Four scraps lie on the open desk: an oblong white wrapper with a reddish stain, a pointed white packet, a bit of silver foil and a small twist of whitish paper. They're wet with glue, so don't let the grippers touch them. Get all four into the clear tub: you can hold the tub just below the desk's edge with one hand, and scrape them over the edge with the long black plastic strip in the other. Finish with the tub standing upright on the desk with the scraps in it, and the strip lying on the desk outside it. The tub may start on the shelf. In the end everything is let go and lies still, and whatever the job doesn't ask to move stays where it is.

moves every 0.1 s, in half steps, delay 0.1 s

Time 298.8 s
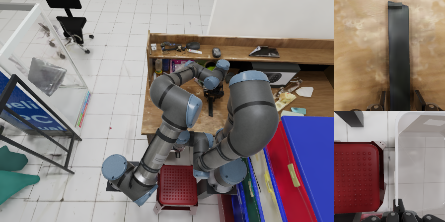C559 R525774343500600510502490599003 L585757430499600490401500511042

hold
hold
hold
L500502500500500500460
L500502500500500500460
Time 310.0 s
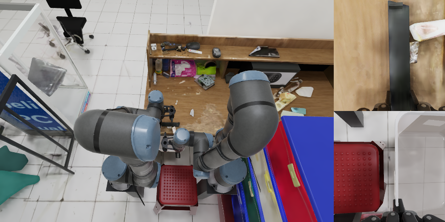C559 R525774343500600510502490599003 L497756380505600503498503400027

L500500455500508500490
L498500454
L498500456
L499500458
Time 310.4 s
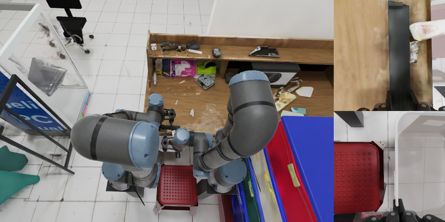C559 R525774343500600510502490599003 L496756375505600503495503400027

L500500460
L499500464
L500500466
L500500470
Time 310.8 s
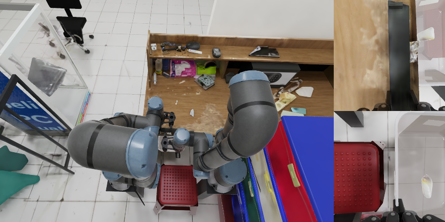C559 R525774343500600510502490599003 L496756371505600503494503400027

L500500478
L501500485
L501476491
L500450496
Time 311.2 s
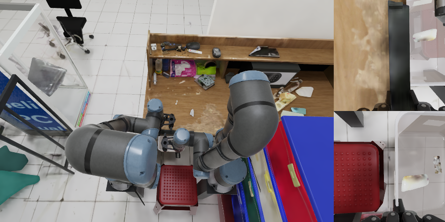C559 R525774343500600510502490599003 L496756368505600503494503400027

L501452497
L501460502
L502474499
L502486499
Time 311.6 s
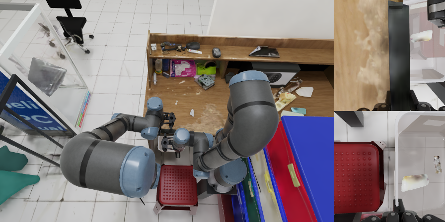C559 R525774343500600510502490599003 L496751368505600502494503400027

L502492499
L501496502
hold
hold
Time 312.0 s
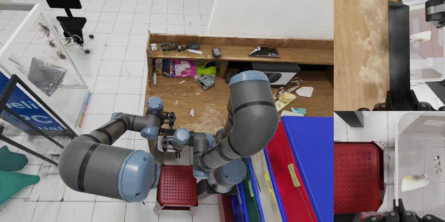C559 R525774343500600510502490599003 L496750368505600502494503400027

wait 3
L503500507499502503490
L514492527501508502490
L531482559501518502490
L551472596501532502490
L576464634501544502490
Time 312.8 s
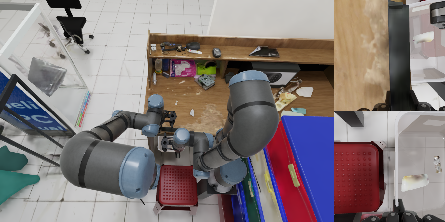C559 R525774343500600510502490599003 L498749372505600502490503401027

L602464665501556502490
L627468685501564502490
L651480698499570503490
L668494698499574503490
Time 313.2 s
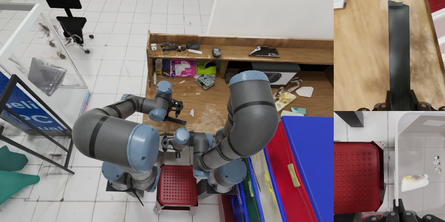C559 R525774343500600510502490599003 L511744393505600502467503406027

L635500650498558501490
L642512641500558500490
L646524629500556500490
L655532623500556500490
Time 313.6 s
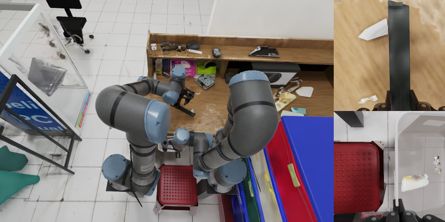C559 R525774343500600510502490599003 L529744412504600500443503418027

L653538612500554500490
L635540593500548500490
L604534566500536500490
L569524541500524500490
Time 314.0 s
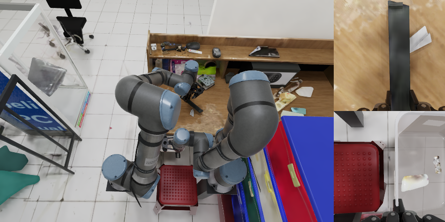C559 R525774343500600510502490599003 L546748426504600499427503432027

L540516521500514500490
L521508511500508500490
L510504505
L506502500
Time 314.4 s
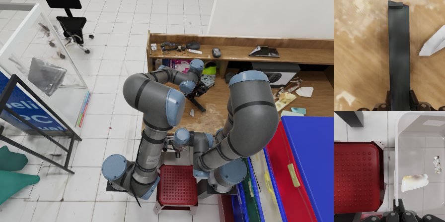C559 R525774343500600510502490599003 L550750429504600499423503436027

hold
hold
hold
hold
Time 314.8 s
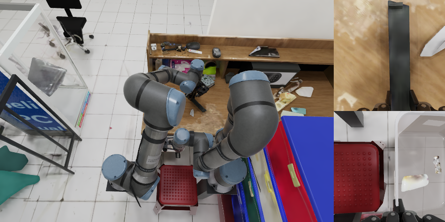C559 R525774343500600510502490599003 L551750428504600499423503437027

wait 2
L498512501
L498524501
L498536501
L498538501
L498534501
L497526499
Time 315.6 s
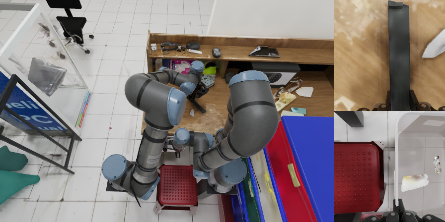C559 R525774343500600510502490599003 L551754428504600499423503437027

L494520496
L492514495
L482508487
L474506482
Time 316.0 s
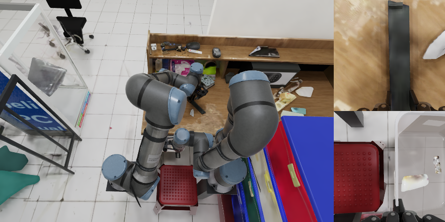C559 R525774343500600510502490599003 L551756428504600499423503437027

L467502476
L464498473
L462496472
L461496470
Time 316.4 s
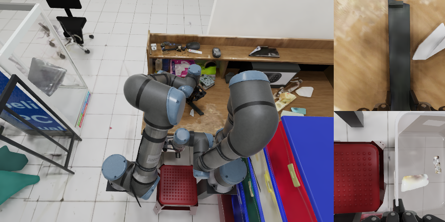C559 R525774343500600510502490599003 L547757425504600499423502437028

L461496470
L461496470
L461498470503500501490
L461498470
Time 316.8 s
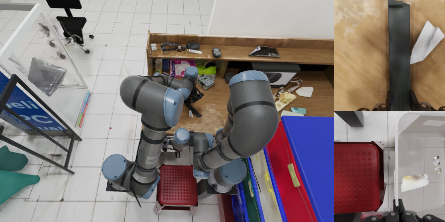C559 R525774343500600510502490599003 L542757421504600499423502437027

L459498470
L459496470
L459496470
L459496470
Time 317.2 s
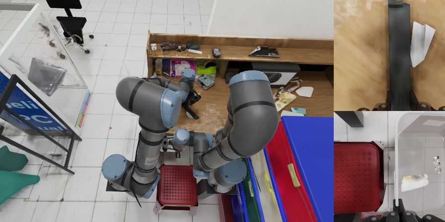C559 R525774343500600510502490599003 L538757417504600499423503437027

L459496470
L459498470
L459498470
L461498470
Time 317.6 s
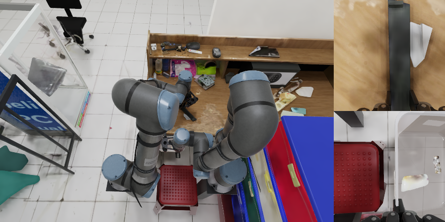C559 R525774343500600510502490599003 L533757413504600499423503437027

L461498470
L461496470
L459496470
L459496470
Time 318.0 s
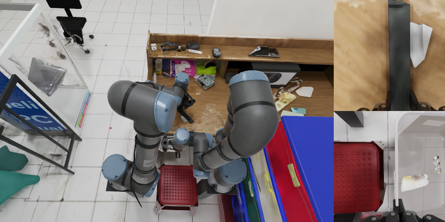C559 R525774343500600510502490599003 L528757409504600499423503437027

L459498470
L459498470
L461498470501498502490
L461498470
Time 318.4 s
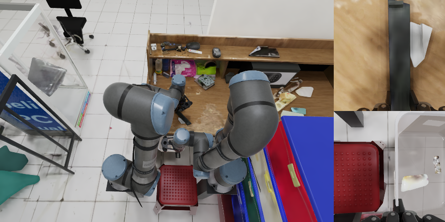C559 R525774343500600510502490599003 L524757406504600499423503437027

L459498470503496501490
L459498470
L459498470503494501490
L459498470
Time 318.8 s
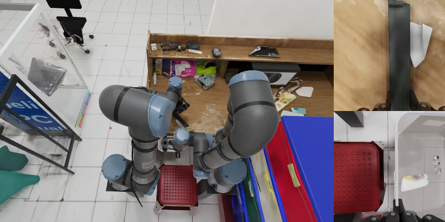C559 R525774343500600510502490599003 L519757402503600500424502436027

L459498470
L468498478
L468498478500488500490
L468498478500480500490
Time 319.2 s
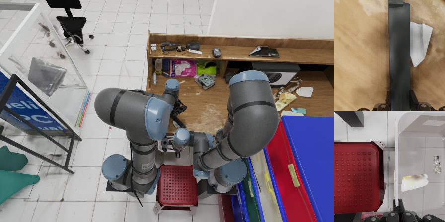C559 R525774343500600510502490599003 L515757399503600500425502434028

L466498477500472500490
L463498475500468500490
L462498472502466499490
L463498469502466499490
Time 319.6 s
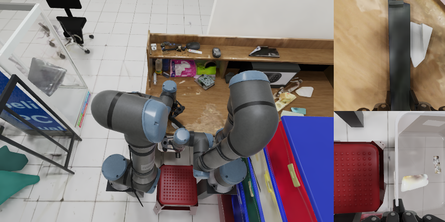C559 R525774343500600510502490599003 L511757396503600500433502426028

L462498467503466501490
L464498466501466502490
L466498466501464502490
L468498465500464500490
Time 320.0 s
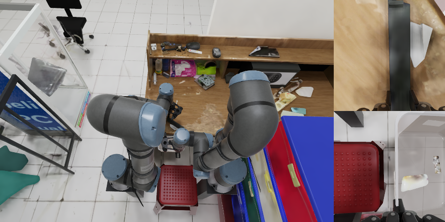C559 R525774343500600510502490599003 L507757391502600501444502417028

L467498463500464500490
L469498463500464500490
L471498462500464500490
L472498459502464499490
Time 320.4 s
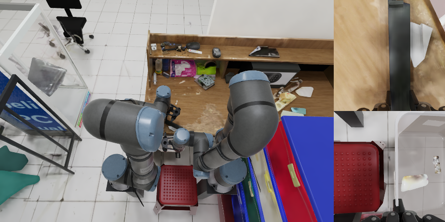C559 R525774343500600510502490599003 L503757387502600501457502410028

L474498459503464501490
L474498459503466501490
L478498457501472502490
L481498456500480500490
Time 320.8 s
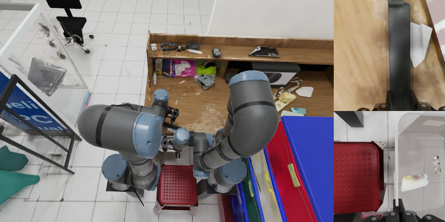C559 R525774343500600510502490599003 L500757382502600502470502405028

L484500457500486500490
L486500456500490500490
L486500458500492500490
L488500462
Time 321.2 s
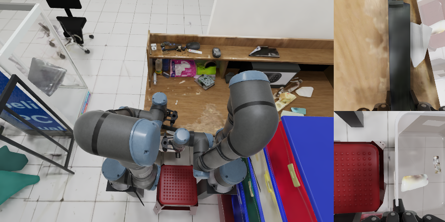C559 R525774343500600510502490599003 L498757377502600502476502403028

L489498466
L491498469
L492498473501496502490
L494500479
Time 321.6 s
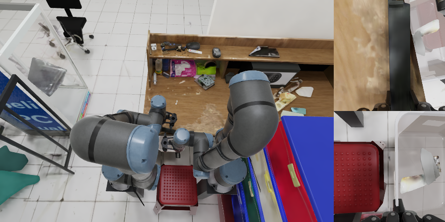C559 R525774343500600510502490599003 L497757372502600502477502403028

L494498485
L496498491
L498474494
L499450496
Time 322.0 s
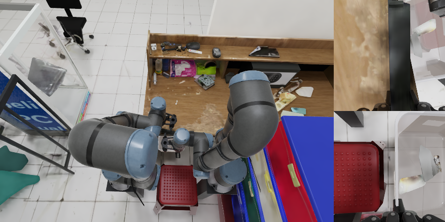C559 R525774343500600510502490599003 L497756371501600502478502402028

L499450498
L501458502
L499474503
L499486503
